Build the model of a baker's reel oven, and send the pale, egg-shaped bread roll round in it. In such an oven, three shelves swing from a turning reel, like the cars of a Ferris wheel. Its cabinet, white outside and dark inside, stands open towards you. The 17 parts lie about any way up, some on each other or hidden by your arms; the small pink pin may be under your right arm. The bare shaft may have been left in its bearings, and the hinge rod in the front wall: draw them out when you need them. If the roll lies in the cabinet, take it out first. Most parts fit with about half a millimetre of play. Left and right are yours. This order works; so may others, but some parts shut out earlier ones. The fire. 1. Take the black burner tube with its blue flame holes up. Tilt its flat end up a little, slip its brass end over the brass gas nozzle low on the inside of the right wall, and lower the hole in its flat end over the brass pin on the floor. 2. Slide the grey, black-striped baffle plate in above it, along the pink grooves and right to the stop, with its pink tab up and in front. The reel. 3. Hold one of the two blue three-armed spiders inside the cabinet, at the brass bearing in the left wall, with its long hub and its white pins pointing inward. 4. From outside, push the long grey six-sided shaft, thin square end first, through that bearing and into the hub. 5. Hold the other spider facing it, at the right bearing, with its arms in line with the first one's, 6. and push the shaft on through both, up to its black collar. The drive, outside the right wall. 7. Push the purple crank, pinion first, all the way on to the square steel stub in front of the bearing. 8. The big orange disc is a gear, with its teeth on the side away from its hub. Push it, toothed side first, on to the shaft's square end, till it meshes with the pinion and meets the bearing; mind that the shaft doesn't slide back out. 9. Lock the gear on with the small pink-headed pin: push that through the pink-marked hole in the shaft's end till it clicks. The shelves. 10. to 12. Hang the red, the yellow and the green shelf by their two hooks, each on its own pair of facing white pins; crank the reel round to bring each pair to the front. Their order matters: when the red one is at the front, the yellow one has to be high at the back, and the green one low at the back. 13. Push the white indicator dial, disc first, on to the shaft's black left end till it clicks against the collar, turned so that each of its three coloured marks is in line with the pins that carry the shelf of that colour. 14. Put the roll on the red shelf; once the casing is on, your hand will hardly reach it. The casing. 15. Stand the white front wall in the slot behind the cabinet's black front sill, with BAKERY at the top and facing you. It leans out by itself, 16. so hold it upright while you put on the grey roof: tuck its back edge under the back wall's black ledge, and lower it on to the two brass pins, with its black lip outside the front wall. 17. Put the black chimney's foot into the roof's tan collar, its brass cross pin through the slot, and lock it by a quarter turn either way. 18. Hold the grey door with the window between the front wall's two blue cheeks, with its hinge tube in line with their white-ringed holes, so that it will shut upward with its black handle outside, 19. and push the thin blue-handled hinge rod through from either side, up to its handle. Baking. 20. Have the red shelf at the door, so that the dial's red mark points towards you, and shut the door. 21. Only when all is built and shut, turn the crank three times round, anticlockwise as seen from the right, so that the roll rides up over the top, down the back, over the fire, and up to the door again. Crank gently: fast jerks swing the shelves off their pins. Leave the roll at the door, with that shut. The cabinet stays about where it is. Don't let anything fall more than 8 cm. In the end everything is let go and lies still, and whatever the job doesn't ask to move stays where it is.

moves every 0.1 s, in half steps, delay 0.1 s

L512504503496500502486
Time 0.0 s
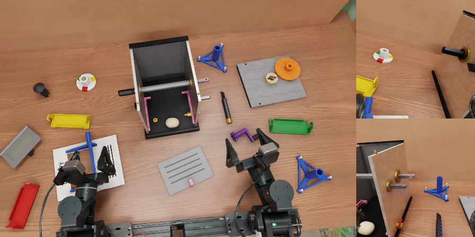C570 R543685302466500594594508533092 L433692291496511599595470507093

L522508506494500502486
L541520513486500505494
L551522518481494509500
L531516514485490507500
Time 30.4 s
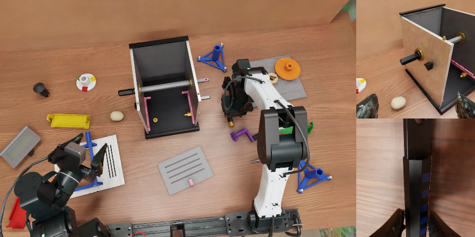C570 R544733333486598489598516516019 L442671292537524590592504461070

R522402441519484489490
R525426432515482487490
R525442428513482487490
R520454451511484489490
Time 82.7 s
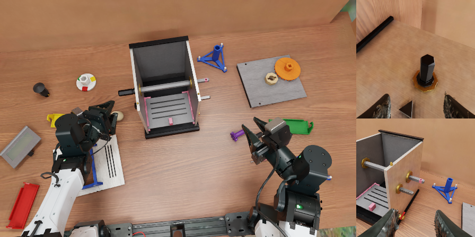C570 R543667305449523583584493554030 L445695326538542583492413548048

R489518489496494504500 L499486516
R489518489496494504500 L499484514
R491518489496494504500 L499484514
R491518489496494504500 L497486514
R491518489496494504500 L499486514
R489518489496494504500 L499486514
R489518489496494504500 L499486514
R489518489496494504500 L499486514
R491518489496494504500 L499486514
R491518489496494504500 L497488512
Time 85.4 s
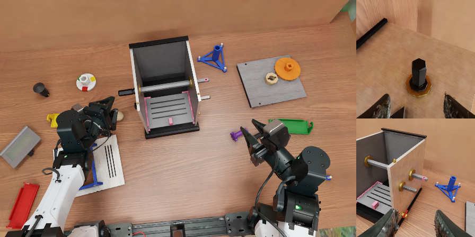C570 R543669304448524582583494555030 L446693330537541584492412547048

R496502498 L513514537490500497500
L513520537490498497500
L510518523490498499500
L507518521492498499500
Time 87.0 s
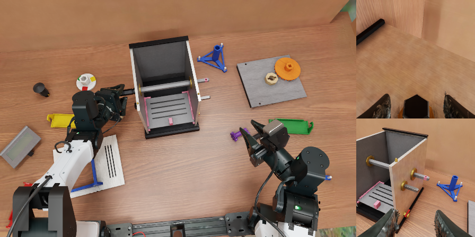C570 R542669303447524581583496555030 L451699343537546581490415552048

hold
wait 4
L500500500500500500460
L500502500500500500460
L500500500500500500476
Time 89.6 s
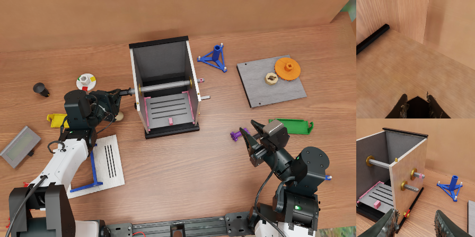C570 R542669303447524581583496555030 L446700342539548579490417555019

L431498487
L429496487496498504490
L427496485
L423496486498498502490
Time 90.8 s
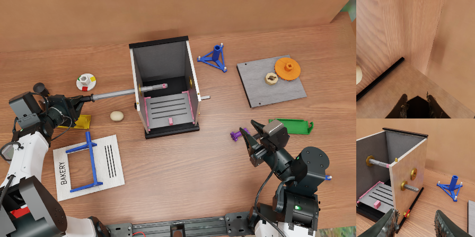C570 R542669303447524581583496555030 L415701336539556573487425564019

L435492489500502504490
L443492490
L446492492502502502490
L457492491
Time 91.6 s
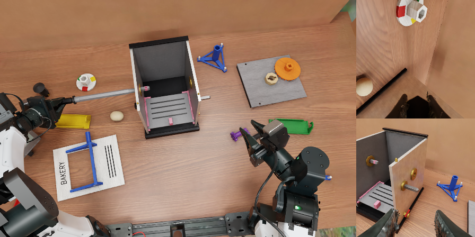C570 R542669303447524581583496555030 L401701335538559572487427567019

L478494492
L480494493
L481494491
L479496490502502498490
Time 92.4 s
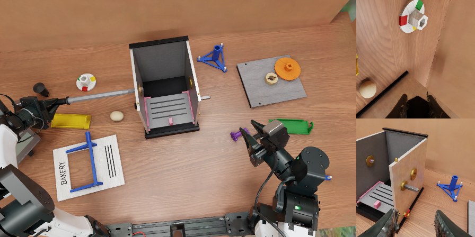C570 R542669303447524581583496556030 L396701334538559571488427568018

L492496493
L492496493
L493496491
L493496491
L493496491
L494496494
L494496494
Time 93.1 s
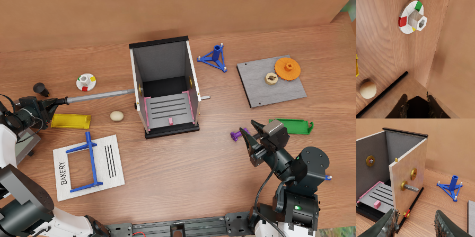C570 R542669303447524581583496556030 L395700334538559571488427567018

L496496494
L498494496
L498494496
L498494496
L498496496
L498496496
L500494496
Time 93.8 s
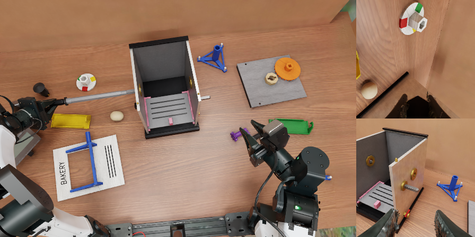C570 R542669303447524581583496556030 L394701333538559571488427567018

L502494498
L502494498
L502494498
L502494498
L502494498
L502494498
L504496500
L504496500
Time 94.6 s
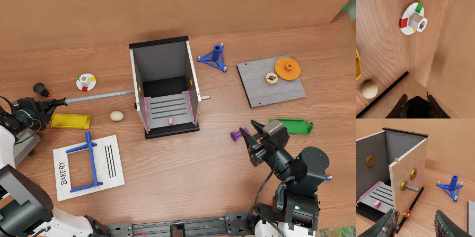C570 R542669303447524581583496556030 L394700333538559571488427567018

L502496500
hold
R504502502498502500528
R508506505496506500528
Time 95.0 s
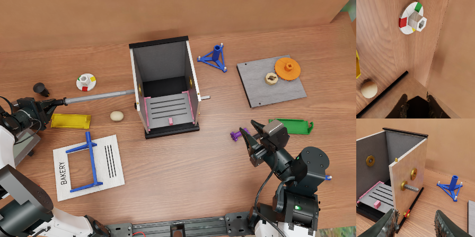C570 R542669303447524581583496556037 L394700333539559571488427567018

R518514507490516501514
R527522512486524503500
R539530517482536505500
R547536519477542506500
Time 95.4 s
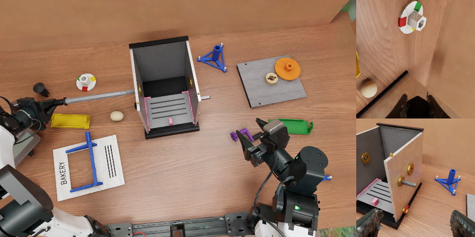C570 R544671304451528583586499551058 L394700333539558571488427567018

R553542518475548506500
R559542516475552506500
R565542511478556504500
R570540507480558505500
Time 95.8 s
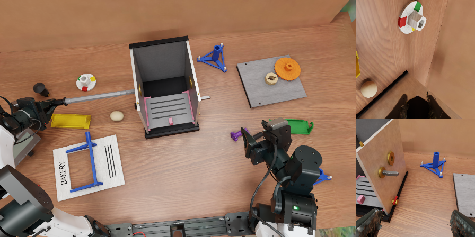C570 R550678306467537587594507533058 L394700333539558571488427567018

R572538503482558503500
R572536499482560503500
R573534495484560501500
R575530491486562499500
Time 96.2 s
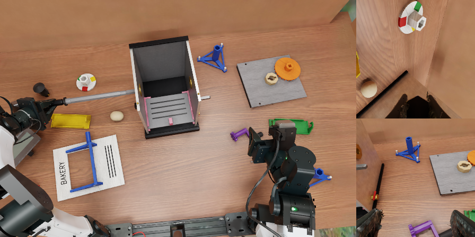C570 R558684305488546588599511507058 L394700333539558571488427567018

R579526486488562497500
R580524482492562495500
R580518476494562494500
R578516472496564494500
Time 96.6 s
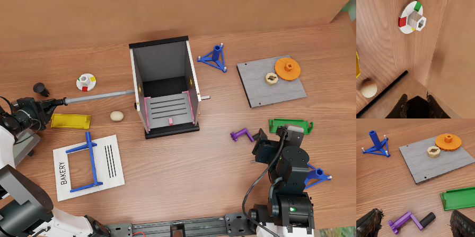C570 R567689303512553584598510481058 L394700333539558571488427567018

R578514472496564494500
R576514471498564494500
R570522475496562498500
R564532477492560501500
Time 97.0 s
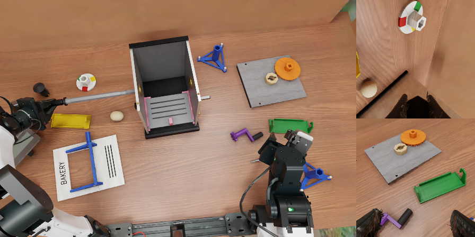C570 R576691299535555576589507455058 L394700333539558571488426567018

R555544482490560505500
R549548486489558507500
R545550485491558507500
R543548483493560508500
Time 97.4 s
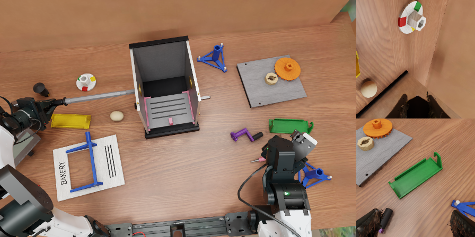C570 R582699297550563560574504433058 L394700333539558571488426567018

R541546481496560504500
R541542481498560500500
R540536479502560494500
R540532477505560490500
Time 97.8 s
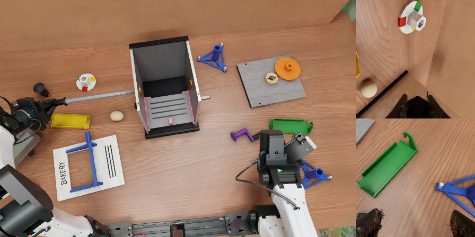C570 R587711294561570537553499415058 L394700333539558571488426567018

R542526477507558484500
R542526475509558481500
R540522475510556475500
R540520475512554471500
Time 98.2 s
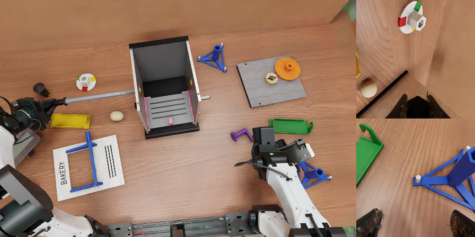C570 R591719289571569516529493404058 L394700333539558571488426567018

R531502488516538475500
R529496492518532473500
R529496494516530471500
R527502490512528471500
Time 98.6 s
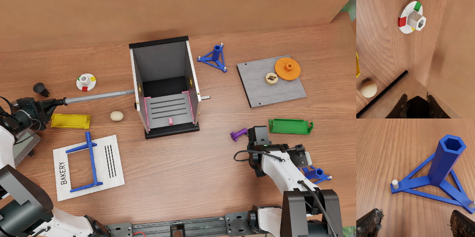C570 R595724285579562502508492401058 L394700333539558571488426567018

R522492500514520475500
R520488505516516477500
R518488505514514477500
R518492503510512477500
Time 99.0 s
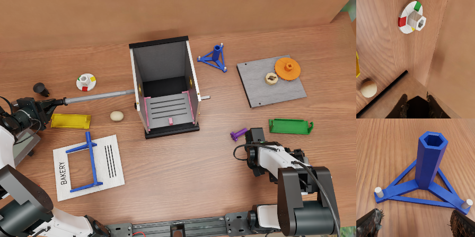C570 R597727282583555494497493400058 L394700333539558571488426567018

R518492505510512477500
R515488509509508481500
R513488511511508481500
R513490509509508481500
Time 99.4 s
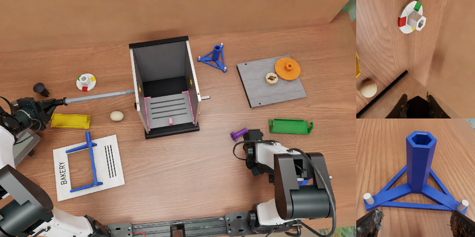C570 R598728280586550490491495401058 L394700333539558571488426567018

R513490509507506482500
R511488513509502487500
R509484515509500489500
R509486515507500488500
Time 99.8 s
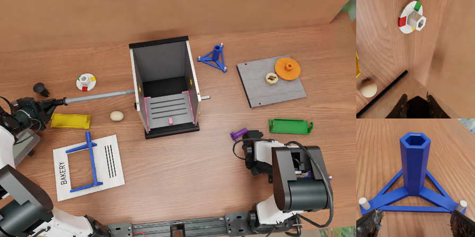C570 R599729279588547488488496401058 L394700333539558571488426567018

R507486515505498490500
R507486515505498490500
R507488515505498490500
R507488515505498490500
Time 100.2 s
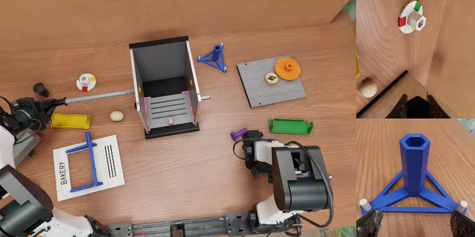C570 R599728279588546488488497401058 L394700333539558571488426567018

R507488515503498490500
R507488515503498490500
R507488515503498490500
R507488515503498492500
R507488515503498492500
R505490512503498492500
R505490510502498494500
R505492510502498494500
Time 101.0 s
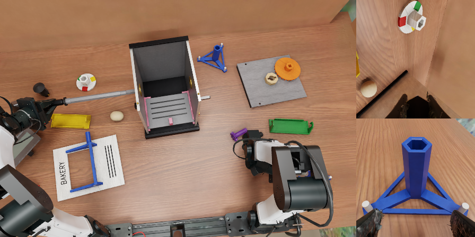C570 R599728279589545488488498401058 L394700333539558571488426567018

R505492510502498494500
R505492510502500494500
R505492510502500494500
R505492510
R505492508
R505492508
R503492508
R505492508
R505492508
R509494509
R516496507
R528502504
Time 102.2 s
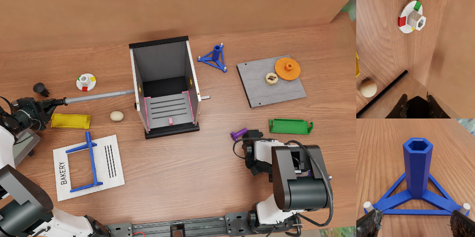C570 R599728280589545489488500401058 L394700333539558571488426567018

R539506493496498494500
R547506481490498493500
R550504478484496493500
R537496483482496493500
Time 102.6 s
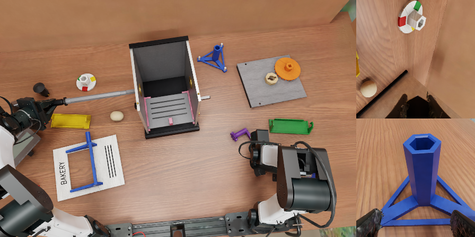C570 R605731281589545491486507401058 L394700333539558571488426567018

R534496480478494494500
R533498486484496495500
R529498484484496495500
R523498484482498497500
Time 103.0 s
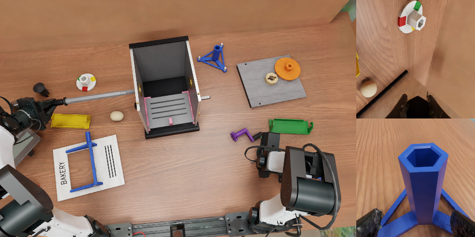C570 R610732280589544491487506401058 L394700333539558571488426567018

R521502483484498497500
R521504485488500497500
R519508481486498499500
R517508481486500499500
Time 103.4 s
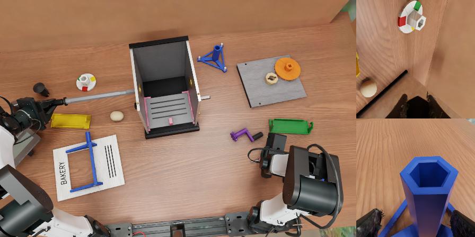C570 R613732280590543491488506401058 L394700333539558571488426567018

R511508483484500501500
R507508484486500501500
R509506489492500501500
R507506488494500502500
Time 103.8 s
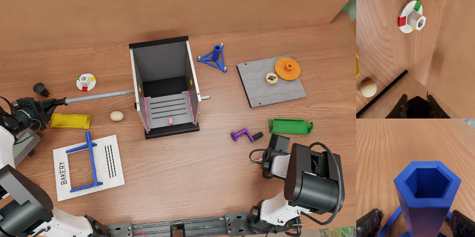C570 R615733279590542490488502401058 L394700333539558571488426567018

R503506486492500501500
R501506486492500501500
R503504488494500500500
R503504488
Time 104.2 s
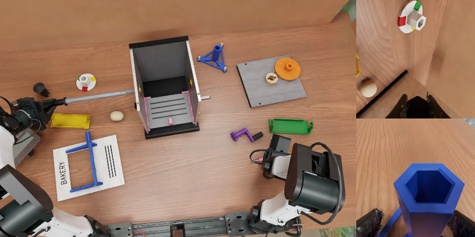C570 R615733279590542491489502401058 L394700333539558571488426567018

R503504488494502500500
R503504488494502502500
R503504488
R503502488
R503502490
R503502488
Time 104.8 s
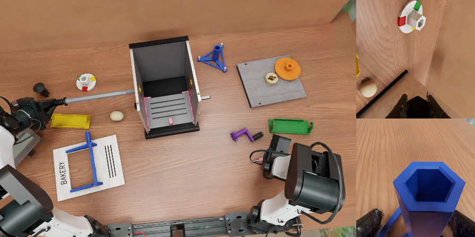C570 R615734279590543491489501401058 L394700333539558571488426567018

R503502490
R503500490
R503500490
R503500490
R503500492
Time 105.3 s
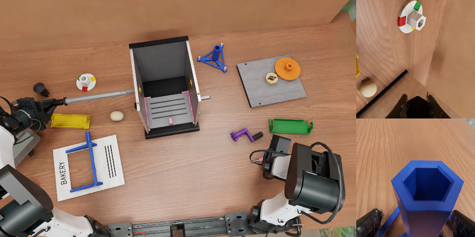C570 R615734279590543491489501401058 L394700333539558571488426567018

R503500490
R503500492
R503500492
R503500492
R502500494
R502500494
R502500494
R502500494
R502500494
R502500494
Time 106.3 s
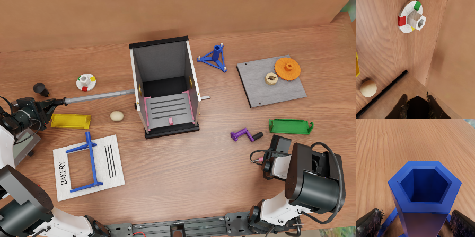C570 R615734279590543490489500401058 L394700333539558571488426567018

R502500494
hold
hold
hold
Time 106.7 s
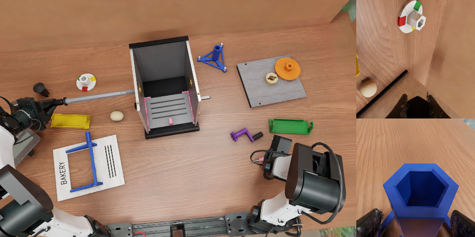C570 R616734278590543489488499401058 L394700333539558571488426567018

hold
hold
hold
hold
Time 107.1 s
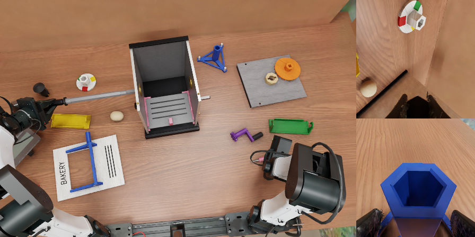C570 R616734278590543489488499401058 L394700333539558571488426567018

R500500500500500498460
R500500500500500498460
R500500500498500500464
R498500498498500500473
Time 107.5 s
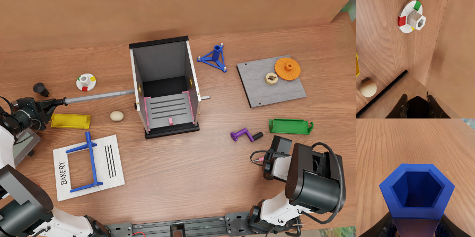C570 R616734278590542490488500401029 L394700333539558571488426567018

R498500500498500500473
R500500500498500500473
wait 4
R498494500
R498488500
R497474508504498498490
